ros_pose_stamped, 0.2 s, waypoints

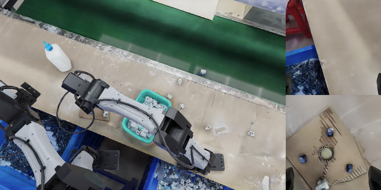R 254 230 110, 26 28 -93, 75 -66 1, 85. L 227 505 183, 51 63 -58, 77 -63 0, 97. Camera 48 20 814, 30 1 -96, 2 -100 0
right_pose: {position: {x: 0.2545, y: 0.2299, z: 0.1099}, orientation: {x: -0.894, y: -0.405, z: -0.177, w: 0.075}}
right_gripper: {position: 0.0851}
left_pose: {position: {x: 0.2274, y: 0.5051, z: 0.1833}, orientation: {x: -0.804, y: -0.380, z: -0.413, w: 0.198}}
left_gripper: {position: 0.0972}

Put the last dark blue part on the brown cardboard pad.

right_pose: {position: {x: 0.2553, y: 0.2324, z: 0.1224}, orientation: {x: -0.892, y: -0.403, z: -0.188, w: 0.085}}
right_gripper: {position: 0.0855}
left_pose: {position: {x: 0.2274, y: 0.5050, z: 0.1833}, orientation: {x: -0.804, y: -0.379, z: -0.413, w: 0.198}}
left_gripper: {position: 0.0982}
